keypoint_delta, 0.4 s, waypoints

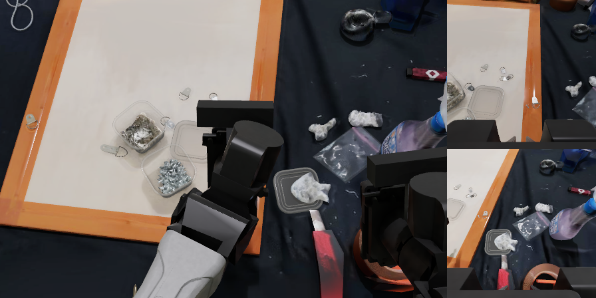R 200 673 202, -9 70 71, 99 -1 13, 28. L 22 723 305, 6 63 77, 100 -4 -4, 13. Camera 836, 0 91 42, 100 0 0

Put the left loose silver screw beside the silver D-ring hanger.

done
